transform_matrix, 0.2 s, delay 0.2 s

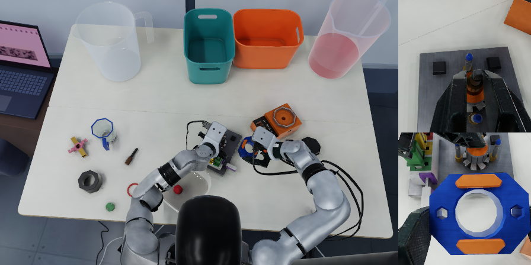R 339 -136 93, 29 65 -70, 92 -40 0, 72. L 386 -47 64, 69 -42 -60, -50 -86 2, 13. Camera -16 21 990, 41 1 -91, 5 -100 1
right matrix: 0.282 0.915 0.288 0.339 0.642 -0.403 0.652 -0.136 0.713 0.001 -0.701 0.093; gripper: 0.072
left matrix: 0.524 -0.504 0.686 0.386 -0.285 -0.863 -0.417 -0.047 0.803 0.023 -0.596 0.064; gripper: 0.013

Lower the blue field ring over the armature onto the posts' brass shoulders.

right gripper: 0.056
left matrix: 0.520 -0.505 0.689 0.387 -0.285 -0.863 -0.417 -0.047 0.805 0.021 -0.593 0.064; gripper: 0.026
